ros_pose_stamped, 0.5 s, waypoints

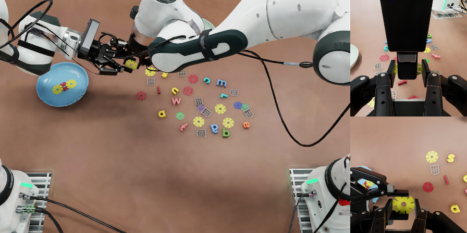R 395 126 193, 8 33 -94, -20 -92 -34, 44. L 394 132 183, -21 -92 -34, -98 22 0, 41. Camera -214 -5 1083, 42 -1 -91, -2 -100 0
right_pose: {position: {x: 0.3945, y: 0.1264, z: 0.1931}, orientation: {x: -0.979, y: 0.107, z: -0.020, w: 0.171}}
right_gripper: {position: 0.0444}
left_pose: {position: {x: 0.3941, y: 0.1316, z: 0.1831}, orientation: {x: 0.513, y: -0.637, z: 0.359, w: 0.450}}
left_gripper: {position: 0.0411}

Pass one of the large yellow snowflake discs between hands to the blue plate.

right_pose: {position: {x: 0.3916, y: 0.1290, z: 0.1931}, orientation: {x: -0.979, y: 0.108, z: -0.020, w: 0.171}}
right_gripper: {position: 0.0531}
left_pose: {position: {x: 0.3954, y: 0.1311, z: 0.1842}, orientation: {x: 0.511, y: -0.639, z: 0.360, w: 0.449}}
left_gripper: {position: 0.0008}
